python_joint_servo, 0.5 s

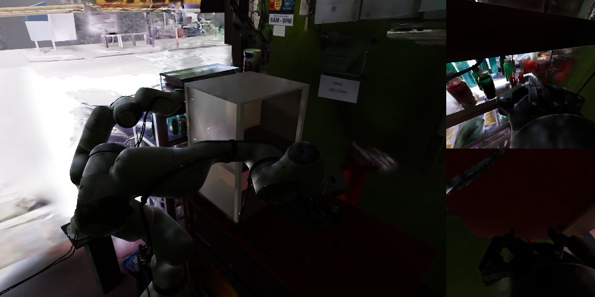R joints -4 -38 -43 -136 -6 129 -40, 348 -657 96, 50 0 -87, 2 100 1, 87. L joints -27 29 -1 -86 79 99 68, 739 203 91, 51 83 -24, 85 -52 0, 0. Camera -330 -889 677, 64 61 -46, 69 -72 0
right.servo_j([-0.062, -0.662, -0.748, -2.375, -0.101, 2.244, -0.697])
right.gripper.move(0.087)
left.servo_j([-0.464, 0.499, -0.019, -1.495, 1.384, 1.724, 1.191])
left.gripper.move(0.000)

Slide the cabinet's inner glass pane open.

left.servo_j([-0.445, 0.543, -0.007, -1.430, 1.384, 1.745, 1.216])
